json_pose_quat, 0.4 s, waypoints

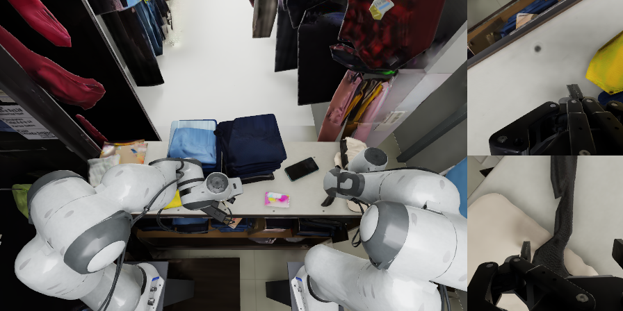R 389 -515 96, 13 -11 -99, 68 74 0, 88. L 346 26 56, 21 1 -98, 49 86 11, 0. Camera -6 -32 1081, 48 1 -88, 0 -100 -1
{"right": {"position": [0.389, -0.515, 0.096], "rotation": [0.079, 0.361, 0.929, -0.031], "gripper": 0.088}, "left": {"position": [0.346, 0.026, 0.056], "rotation": [0.100, 0.260, 0.960, 0.031], "gripper": 0.000}}

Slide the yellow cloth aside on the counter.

{"right": {"position": [0.487, -0.422, 0.082], "rotation": [-0.042, 0.513, 0.857, 0.039]}, "left": {"rotation": [0.101, 0.260, 0.960, 0.031]}}
